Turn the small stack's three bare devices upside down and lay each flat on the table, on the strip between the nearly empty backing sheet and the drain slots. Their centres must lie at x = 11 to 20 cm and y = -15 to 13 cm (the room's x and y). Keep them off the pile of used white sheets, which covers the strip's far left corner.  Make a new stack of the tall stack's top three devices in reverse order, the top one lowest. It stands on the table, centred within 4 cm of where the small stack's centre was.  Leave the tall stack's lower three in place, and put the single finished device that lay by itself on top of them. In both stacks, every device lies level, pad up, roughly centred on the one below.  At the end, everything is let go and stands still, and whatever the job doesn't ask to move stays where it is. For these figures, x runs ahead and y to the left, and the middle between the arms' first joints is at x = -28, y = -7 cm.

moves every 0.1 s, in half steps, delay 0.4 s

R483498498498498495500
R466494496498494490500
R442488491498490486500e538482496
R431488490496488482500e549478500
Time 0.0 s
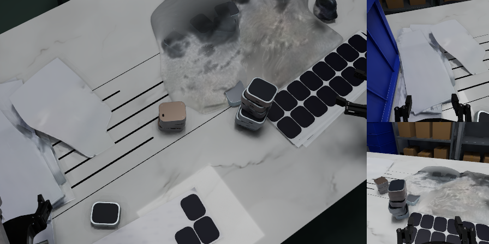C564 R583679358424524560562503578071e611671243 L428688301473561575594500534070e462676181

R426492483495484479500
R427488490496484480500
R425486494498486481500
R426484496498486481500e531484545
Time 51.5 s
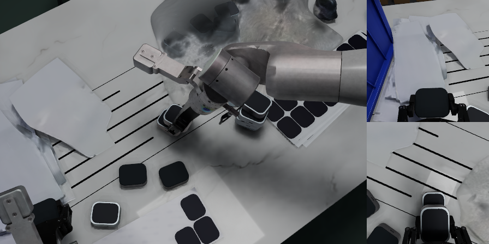C564 R499704353468593519553500585047e594621322 L437694300467561572591499542058e444666176

R485510513
R479516514
R478522513
R485520508
R495514502
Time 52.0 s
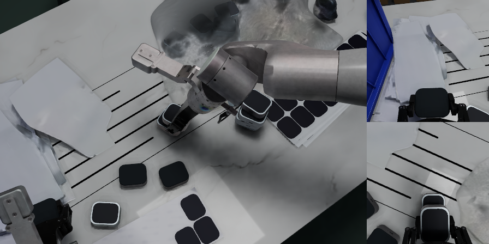C564 R498704354468593520553500585047e593621323 L437694300467561572591499542058e444666176

R500508500500500500516
R501504498500500500516
R501502498500500500514
hold
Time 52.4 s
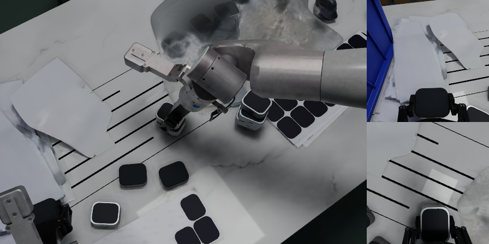C564 R495708357468593520553500585047e588622323 L437694300467561572591499542058e444666176

hold
hold
hold
R500492500
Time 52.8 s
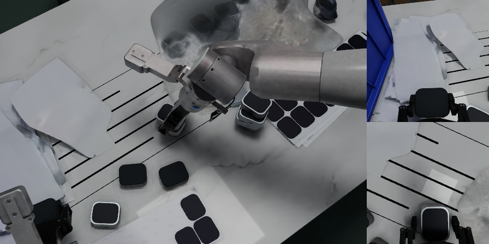C564 R495708357468593520553500585061e588622323 L437694300467561572591499542058e444666176

R500484500
R514462503499502502500
R530444506499504502500
R559438512497506501500e561460499
R580438511497508501500e578456492
R585450513500508500500
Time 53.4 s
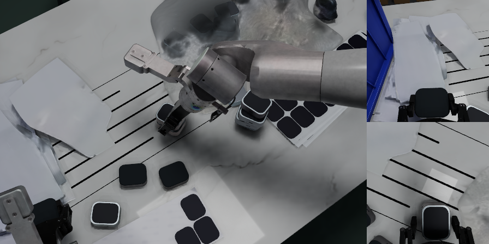C564 R496706356469593519553500585061e590621323 L437694300467561572591499542058e444666176

R576460509503506499500
R570464504
R568468503503504499500
R572472504504506500500
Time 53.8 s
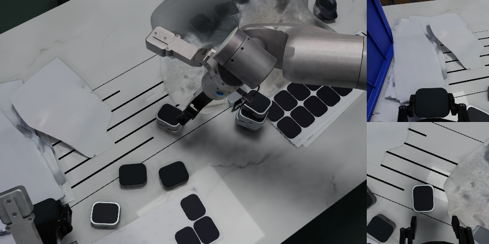C564 R507696357469593519556502583061e601615322 L437694300467561572591499542058e444666176

R570476504503506499500
R545482504
R536490504
R537494503500504500500e526482484
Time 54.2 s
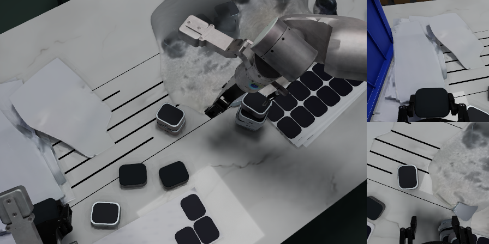C564 R522690357470593521558500581061e614611318 L437694300467561572591499542058e444666176

R542498505499506497500e525482486
R533496505
R527496504
R523498503500502500500
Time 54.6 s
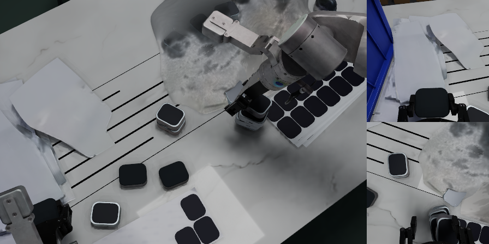C564 R532688357472593522561500579061e622609314 L437694300467561572591499542058e444666176

R513498502
R511500501498502499500
R511502501
R514502503
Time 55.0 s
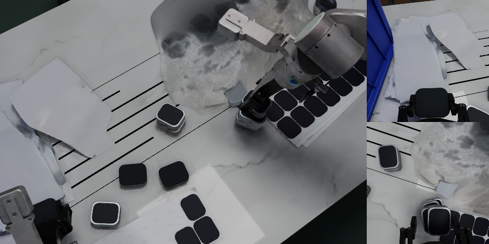C564 R537687358473594522562499579061e625607312 L437694300467561572591499542058e444666176

R516502504500504500500e506486496
R515504501e506486496
R509498504
R503496504
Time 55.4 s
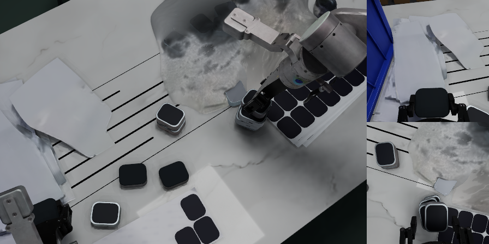C564 R540687358473594522562499578061e627607311 L437694300467561572591499542058e444666176

hold
hold
hold
R499510502494500495500
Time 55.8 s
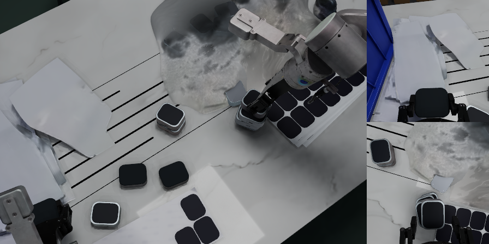C564 R542688358474594522564500577061e627605310 L437694300467561572591499542058e444666176

R496522503489500490500
R492534503491500491500
R493544501493500492500
R496540498496500496500
R497528496
R499514497500500500460
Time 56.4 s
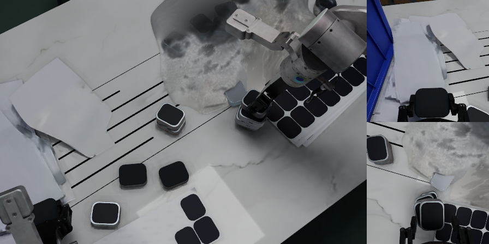C564 R541692359478596518564500577061e624606313 L437694300467561572591499542058e444666176

R499506497498500499460e494492504
R498502499500500500460e494490504
R498500499501500498460
R499502497501498498460
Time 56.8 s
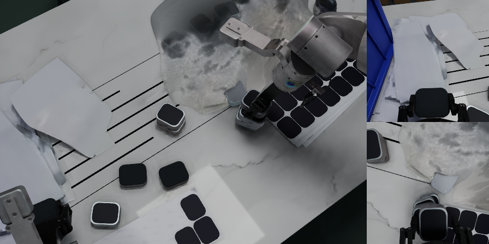C564 R541697359480597516564500577050e621607315 L437694300467561572591499542058e444666176

R499502497498498499460
R499492497
R500480500
R480466499
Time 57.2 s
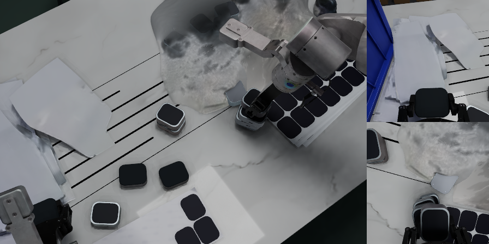C564 R541697359480597517564500576047e621606315 L437694300467561572591499542058e444666176

R462456501504496502490
R436468497504492502490
R424486496502492501490
R420494494502492501490
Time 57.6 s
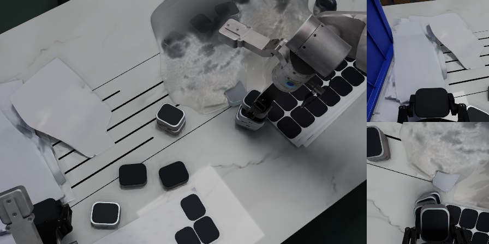C564 R541696358481597515564501577047e620606315 L437694300467561572591499542058e444666176

R450494497502494501490e460484518
R450500497502494501490e457484514
R439506501502494501490
R424508496501492503490
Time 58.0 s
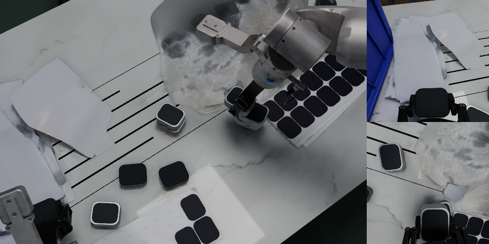C564 R528692356480597515561500580047e612604319 L437694300467561572591499542058e444666176

R449508495
R453508496500496500490
R452510498
R451510496502496501490
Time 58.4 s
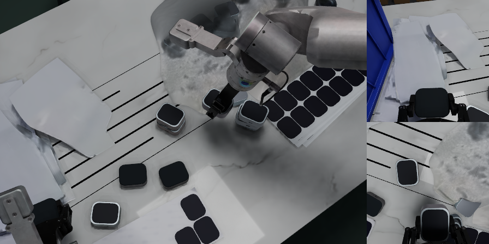C564 R517693355479597514557501582047e602603322 L437694300467561572591499542058e444666176

R461510498
R469508500500496500490e465490503
R475504501e470484503
R480500504
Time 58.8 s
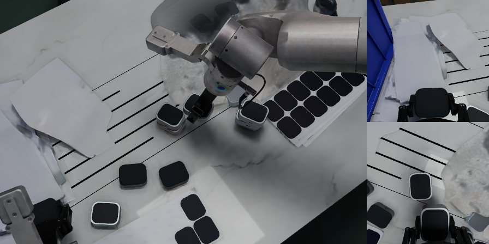C564 R509695354479597513556501583047e594605324 L437694300467561572591499542058e444666176

R483498503
R486502502
R487502503
R486502502
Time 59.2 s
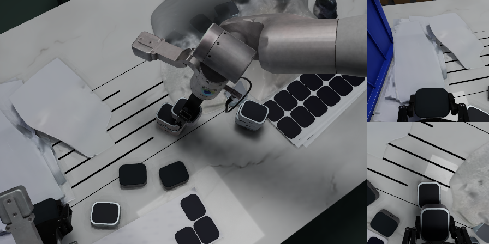C564 R504697354478597512554501584047e588604325 L437694300467561572591499542058e444666176

R486502502502498501490
R490502502e487486500
R495500502e489484499
R499494506
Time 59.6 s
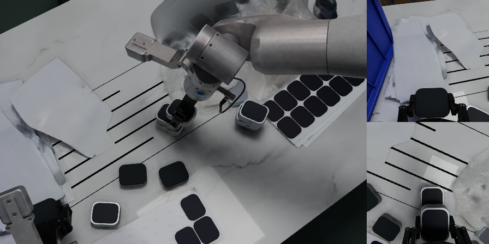C564 R501698354479597513554501584047e586604325 L437694300467561572591499542058e444666176

R497494505
R498496504
R498496504
R498496504
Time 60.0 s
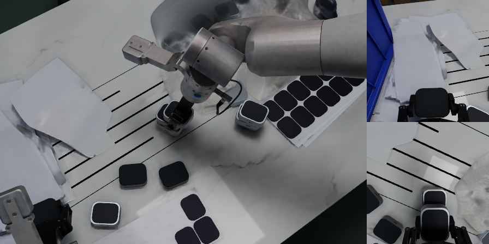C564 R500699353478597513553501585047e584603325 L437694300467561572591499542058e444666176

hold
hold
hold
hold
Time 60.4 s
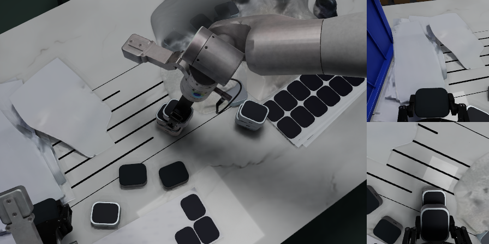C564 R500698354478597513553500585047e583603325 L437694300467561572591499542058e444666176

R493506505
R486512511
R482520513
R480526513
R487522507
R497516501
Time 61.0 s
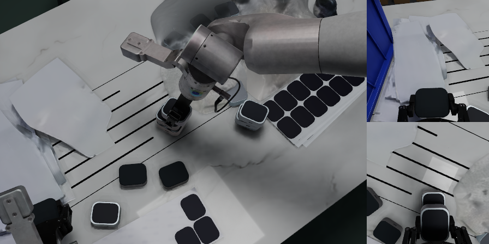C564 R498699355478597513553501585047e582603325 L437694300467561572591499542058e444666176

R502508501501500498516
R503504499501500498516
R501502498500500500514
hold
